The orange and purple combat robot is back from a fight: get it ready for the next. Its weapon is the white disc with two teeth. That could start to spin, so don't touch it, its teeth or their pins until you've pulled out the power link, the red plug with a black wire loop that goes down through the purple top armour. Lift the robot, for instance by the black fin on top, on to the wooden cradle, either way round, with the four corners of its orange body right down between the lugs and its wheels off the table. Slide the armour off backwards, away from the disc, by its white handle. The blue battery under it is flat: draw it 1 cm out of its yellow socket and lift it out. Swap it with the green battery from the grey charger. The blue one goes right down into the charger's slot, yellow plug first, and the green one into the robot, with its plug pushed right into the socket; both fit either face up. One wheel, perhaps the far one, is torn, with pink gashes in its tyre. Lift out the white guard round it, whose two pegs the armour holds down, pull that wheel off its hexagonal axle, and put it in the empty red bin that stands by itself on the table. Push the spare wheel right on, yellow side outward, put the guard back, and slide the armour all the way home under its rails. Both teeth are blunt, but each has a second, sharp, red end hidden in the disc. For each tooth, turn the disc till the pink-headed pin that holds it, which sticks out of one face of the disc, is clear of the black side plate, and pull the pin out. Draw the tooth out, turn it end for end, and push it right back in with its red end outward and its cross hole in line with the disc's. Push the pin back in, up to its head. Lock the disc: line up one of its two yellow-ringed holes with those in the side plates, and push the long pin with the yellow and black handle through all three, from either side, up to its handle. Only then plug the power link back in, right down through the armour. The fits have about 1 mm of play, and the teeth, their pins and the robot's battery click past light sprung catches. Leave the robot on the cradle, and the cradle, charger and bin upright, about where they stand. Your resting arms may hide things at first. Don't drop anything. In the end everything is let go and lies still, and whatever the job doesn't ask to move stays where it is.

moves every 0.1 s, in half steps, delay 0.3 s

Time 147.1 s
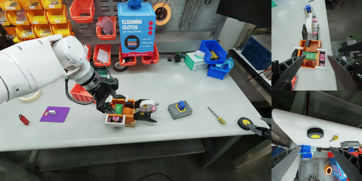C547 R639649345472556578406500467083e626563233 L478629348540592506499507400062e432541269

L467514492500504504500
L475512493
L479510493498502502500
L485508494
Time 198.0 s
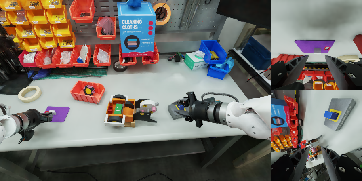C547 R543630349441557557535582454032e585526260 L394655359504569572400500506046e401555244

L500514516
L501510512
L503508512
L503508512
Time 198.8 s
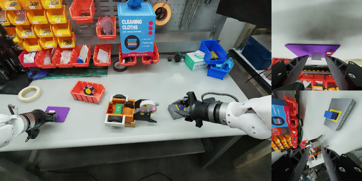C547 R543630349441557557535582454032e585526260 L394661364504569572400500505046e401559250

hold
hold
hold
hold
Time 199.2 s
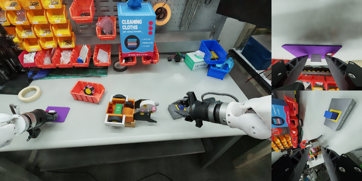C547 R543630349441557557535582454032e585526260 L394662366504569572400500505046e402560252

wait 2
L500500500500500500460
L500500500500500500460
L500500500500500500468
L500500500500500500473
L500500500500500500473
L500500500500500500473
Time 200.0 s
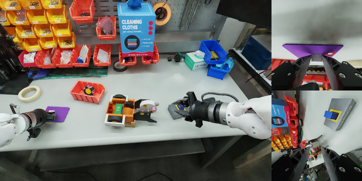C547 R543630349441557557535582454032e585526260 L394662366504569572400500505028e402560252

L502476500
L502450500
L528424503
L552418500
L568434500
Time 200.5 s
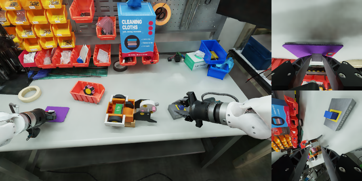C547 R543630349441557557535582454032e585526260 L394658366504569572400500505028e402557250

L568454500
L567468496498504500490
L571470499
L570474501
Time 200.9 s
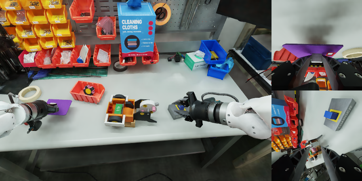C547 R543630349441557557535582454032e585526260 L405645366503569572400500505028e405550246

L573478499
L573482499
L577484499
L575486499
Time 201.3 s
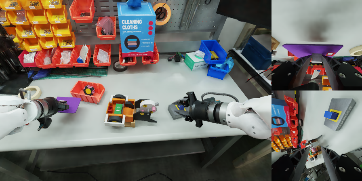C547 R543630349441557557535582454032e585526260 L418641365504570571400500506028e408546246

L575492499
L571500497
L565506496
L543504497
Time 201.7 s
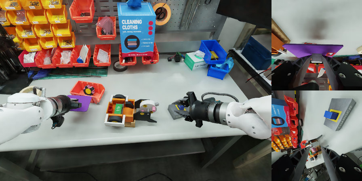C547 R543630349441557557535582454032e585526260 L432638366504569572400500506028e411543248

L532506498
L531510498
L531512498
L525508497
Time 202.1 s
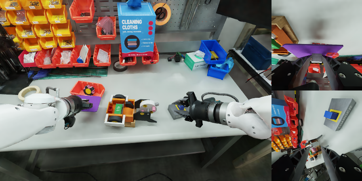C547 R543630349441557557535582454032e585526260 L442639365504569572400500506028e414541251

L518506498
L514506498
L512506497500502500490
L514506498
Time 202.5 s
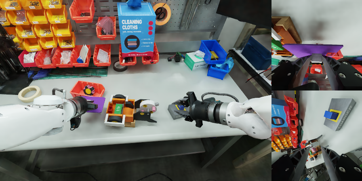C547 R543630349441557557535582454032e585526260 L447640365505569572400500506028e416541254

L514508500
L512508499
L506504499
hold
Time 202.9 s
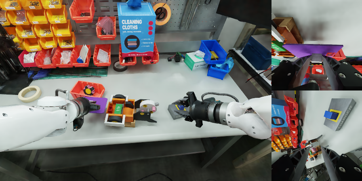C547 R543630349441557557535582454032e585526260 L449641365505569572400500507028e416542255

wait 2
L506504499
L512506497
L514508498
L514508500
